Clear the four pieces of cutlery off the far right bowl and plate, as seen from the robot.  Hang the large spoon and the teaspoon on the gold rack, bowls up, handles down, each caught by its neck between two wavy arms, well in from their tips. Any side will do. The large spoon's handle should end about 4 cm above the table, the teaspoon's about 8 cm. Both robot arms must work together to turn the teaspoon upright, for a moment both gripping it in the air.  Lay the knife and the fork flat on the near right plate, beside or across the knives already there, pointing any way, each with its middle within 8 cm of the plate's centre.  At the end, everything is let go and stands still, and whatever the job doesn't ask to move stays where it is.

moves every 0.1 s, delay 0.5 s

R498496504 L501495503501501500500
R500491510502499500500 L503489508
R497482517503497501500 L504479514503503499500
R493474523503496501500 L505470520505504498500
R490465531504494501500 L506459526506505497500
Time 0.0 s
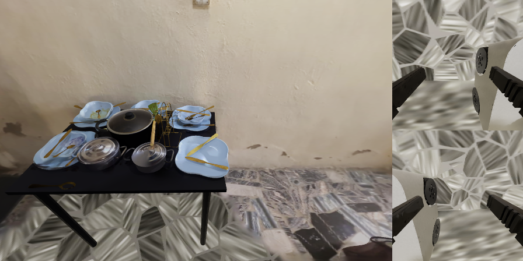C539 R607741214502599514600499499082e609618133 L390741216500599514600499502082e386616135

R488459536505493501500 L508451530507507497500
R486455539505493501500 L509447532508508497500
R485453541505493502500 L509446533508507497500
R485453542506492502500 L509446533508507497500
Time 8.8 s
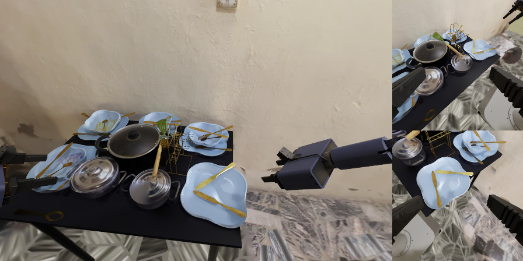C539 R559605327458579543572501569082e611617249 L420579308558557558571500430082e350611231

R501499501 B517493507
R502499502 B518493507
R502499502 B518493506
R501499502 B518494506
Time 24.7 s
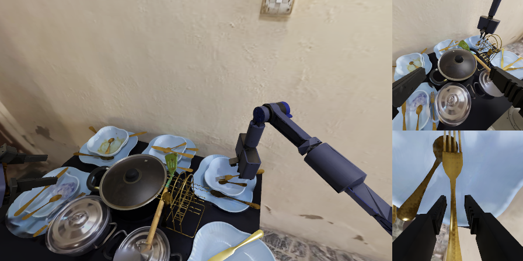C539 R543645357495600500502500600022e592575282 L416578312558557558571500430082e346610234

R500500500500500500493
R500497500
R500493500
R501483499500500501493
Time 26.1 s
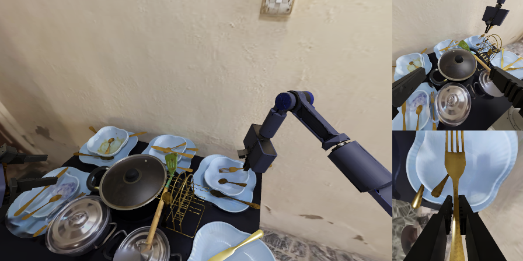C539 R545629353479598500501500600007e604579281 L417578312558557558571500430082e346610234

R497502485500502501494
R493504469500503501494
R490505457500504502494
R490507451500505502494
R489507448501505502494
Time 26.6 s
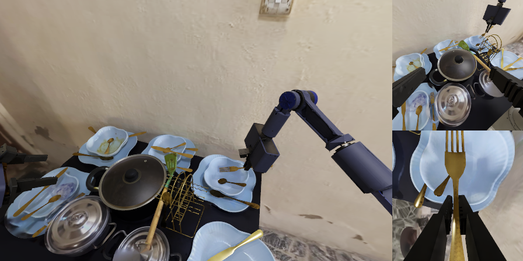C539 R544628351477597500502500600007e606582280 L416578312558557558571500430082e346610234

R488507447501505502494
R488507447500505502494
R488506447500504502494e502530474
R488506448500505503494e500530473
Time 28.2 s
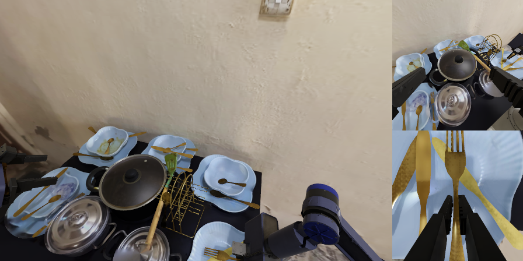C539 R529650285469595507524501597007e619620244 L416578312558557558571500430082e346610234

hold
hold
hold
R500493500
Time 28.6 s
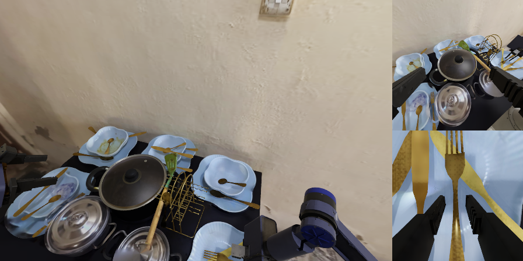C539 R529652286469595508524500597026e619620243 L416578312558557558571500430082e346610234

R500486500
R502475504499501499500
R503465509499501498500
R509473527498503493500
R514484542496505488500
R516488549496505486500
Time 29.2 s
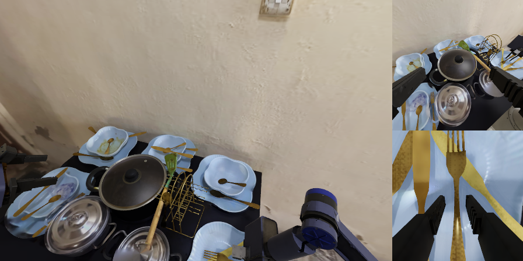C539 R529649285470595507524500597026e618619245 L416578312558557558571500430082e346610234

R517491551496506486500
R518491551495506486505
R518491551495506485505
R514499544497504490500
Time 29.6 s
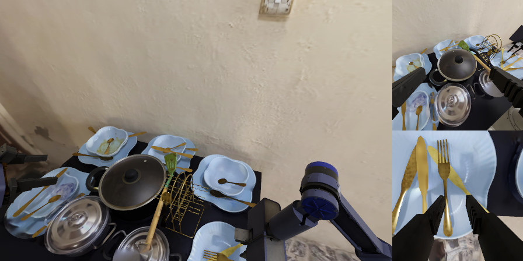C539 R533639296480598504529501596026e612611256 L416578312558557558571500430082e346610234

R511507536498502494500
R508509522499502497500
R504508512
R502505506e503495503
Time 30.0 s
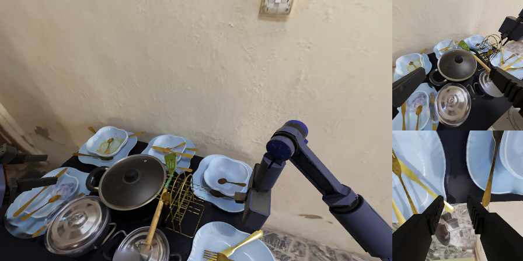C539 R541635319503600498538501593030e604598270 L416578312558557558571500430082e346610234

Re503495502
hold
hold
hold
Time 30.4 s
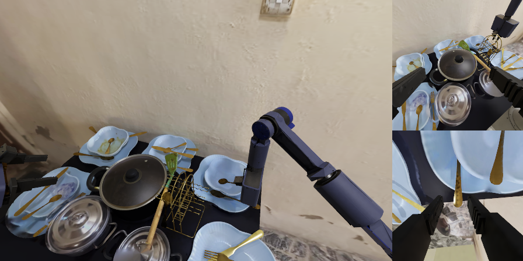C539 R545639329508600496540500592030e600591275 L416578312558557558571500430082e346610234

R500504500
R499508500
R498517501500501500491
R498524501500502500491
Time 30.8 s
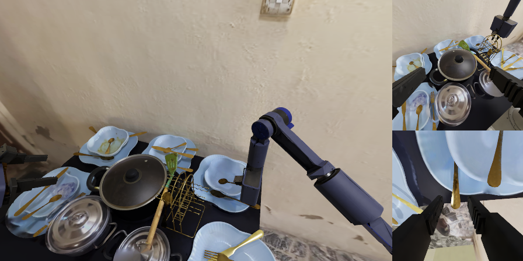C539 R545639330508600496540500592030e600590275 L416578312558557558571500430082e346610234

R499522500
R499518500
R500511500
R500507500
R500503500500500500478
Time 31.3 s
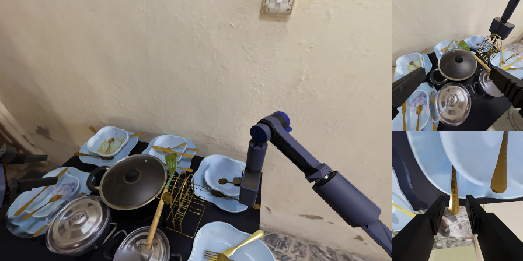C539 R545645331508600497541500591022e600592275 L416578312558557558571500430082e346610234

R500501500500501500478
R500501500500500500492
R500501500500500500493
R500500500500500500493
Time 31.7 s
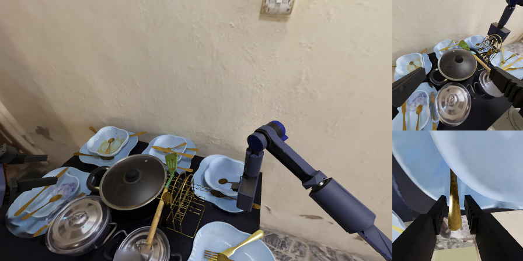C539 R544650331508600496541500591015e599594273 L416578312558557558571500430082e346610234

R500500500500500500493
R500498497
R500496493
R500491486
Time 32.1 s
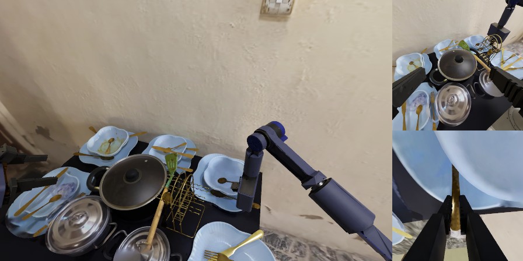C539 R544651331508600496542500591008e599594273 L416578312558557558571500430082e346610234

R500487481
R506480480503500506493
R513473480505500512493
R515479486504500510493
R512486491504500507493
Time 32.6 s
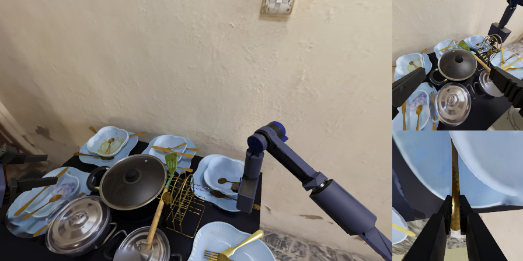C539 R544649327508600496542500591008e602595272 L416578312558557558571500430082e346610234

R506494495502500504493
R502499499
hold
hold
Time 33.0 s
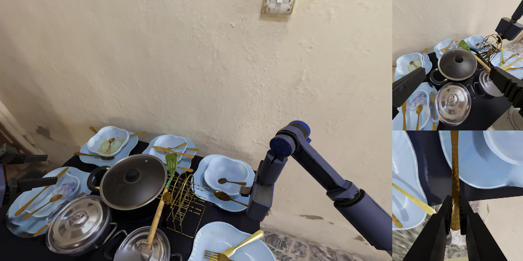C539 R548639319496600502542500591008e612599268 L417578312558557558571500430082e346610235

hold
R497499500502500503493
R494498500503500507493
R488496499505499514493
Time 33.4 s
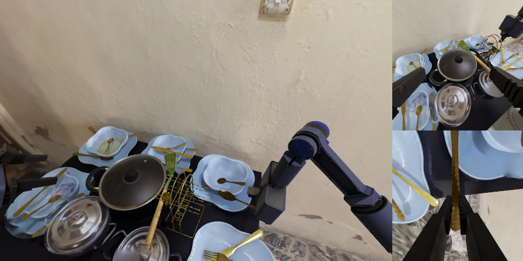C539 R549638318493600503541500591008e617602265 L416578312558557558571500430082e346610234

R483494499508499519493
R482494499509499521493
R481493499509499523493
R481493498509500524493
R481493497510500523493
R480493498510499523493
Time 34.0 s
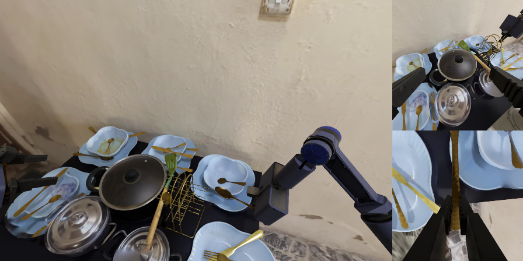C539 R543635318473595511541501591008e621607259 L416578312558557558571500430082e346610234

R480493498509499524493
R481493498508500524493
R481492497509499523493
R480492497509499523493
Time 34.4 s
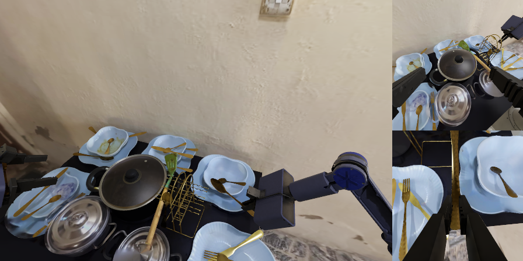C539 R534632318441577524539501592008e627617243 L416578312558557558571500430082e346610234

R480492498508500524493e472520463
R480493500506500521493e467516473
R479494502505500517493
R480496506503500509493
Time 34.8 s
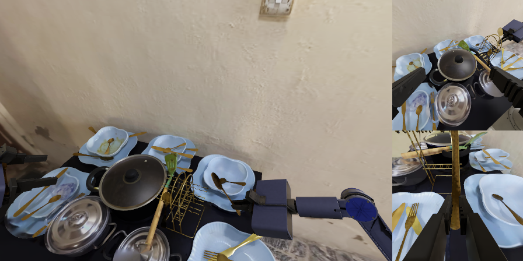C539 R524627317415542533535499593008e624628223 L416578312558557558571500430082e346610234

R481499508
R486498507
R491499504
R496500502
